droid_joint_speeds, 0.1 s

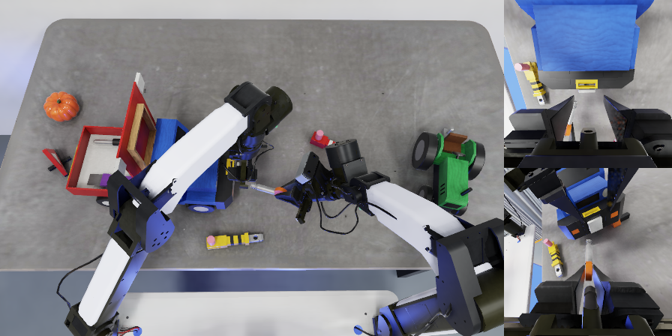R joints 20 91 45 -10 -43 -29, 284 -79 68, 12 77 -63, 89 -36 -27, 13. L joints -44 136 135 -90 -7 -130, 344 8 105, 3 10 -99, 100 -7 2, 55. Camera 9 -5 835, 41 -1 -91, -1 -100 1

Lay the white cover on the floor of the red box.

[0.00, 0.12, -0.03, 0.14, -0.18, -0.71, 1.00, -0.01, 0.00, 0.01, 0.00, 0.00, -0.01, 0.38]
